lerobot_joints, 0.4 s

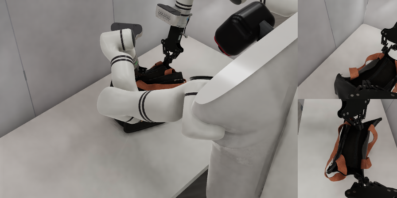R joints 79 90 -70 0 -138 -84 84, 465 -194 180, 2 30 -95, 100 -6 0, 11. L joints -62 -111 97 64 -49 -71 16, 474 -33 194, 32 -46 -82, -82 -57 0, 3. Camera -309 700 1072, 51 -52 -68, -71 -70 0
{"right_j1.pos": 79.3, "right_j2.pos": 90.3, "right_j3.pos": -69.7, "right_j4.pos": -0.3, "right_j5.pos": -137.6, "right_j6.pos": -84.1, "right_j7.pos": 84.0, "right_grip.pos": 18, "left_j1.pos": -61.9, "left_j2.pos": -110.5, "left_j3.pos": 96.6, "left_j4.pos": 63.8, "left_j5.pos": -48.6, "left_j6.pos": -71.3, "left_j7.pos": 15.7, "left_grip.pos": 5}

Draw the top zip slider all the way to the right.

{"right_j1.pos": 79.5, "right_j2.pos": 90.3, "right_j3.pos": -69.0, "right_j4.pos": -0.1, "right_j5.pos": -138.1, "right_j6.pos": -83.9, "right_j7.pos": 84.1, "right_grip.pos": 0, "left_j1.pos": -67.9, "left_j2.pos": -116.8, "left_j3.pos": 98.0, "left_j4.pos": 60.5, "left_j5.pos": -43.9, "left_j6.pos": -68.8, "left_j7.pos": 9.8, "left_grip.pos": 0}
